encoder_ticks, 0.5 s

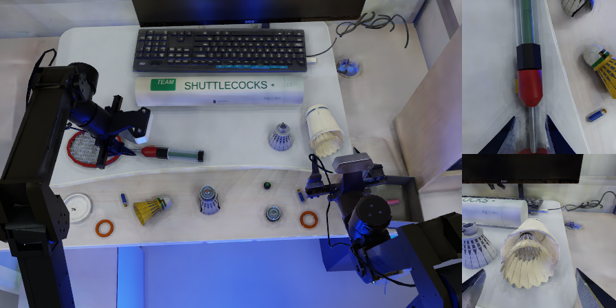R joints 11 98 15 78 4 0, 383 -231 107, 98 13 -13, 13 -99 0, 87. L joints 0 130 120 -80 26 98, 440 209 81, -7 -45 -89, -99 16 0, 29. Camera 14 5 909, 43 -2 -90, -5 -100 -1
2179,3162,2223,2937,2096,2051,87,2043,3527,3409,1139,2347,3166,29

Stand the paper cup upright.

2179,3162,2223,2937,2096,2051,87,2052,3506,3477,1043,2297,3265,29
